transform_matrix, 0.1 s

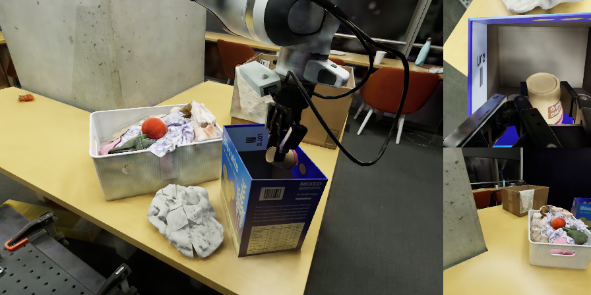R 667 -288 243, -7 5 -100, 72 70 -1, 41. Camera 174 -438 542, 74 43 -51, 54 -84 7
matrix: -0.695 0.716 -0.067 0.667 0.714 0.698 0.052 -0.288 0.084 -0.012 -0.996 0.243; gripper: 0.041

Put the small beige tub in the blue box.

matrix: -0.705 0.705 -0.077 0.673 0.701 0.709 0.076 -0.289 0.108 0.000 -0.994 0.194; gripper: 0.001
